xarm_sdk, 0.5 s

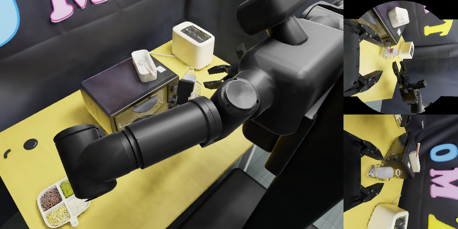R 344 -133 160, 79 46 -41, 50 -87 -1, 83. L 265 44 213, 47 -78 -41, -86 -52 -1, 92. Camera -193 561 927, 48 -44 -76, -68 -74 0
right.set_servo_cartesian([344.4, -133.1, 160.3, -178.2, -65.8, 28.2])
right.set_gripper_position(656)
left.set_servo_cartesian([265.3, 44.3, 213.1, -179.1, -65.6, -59.7])
left.set_gripper_position(721)

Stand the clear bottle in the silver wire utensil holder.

finish()
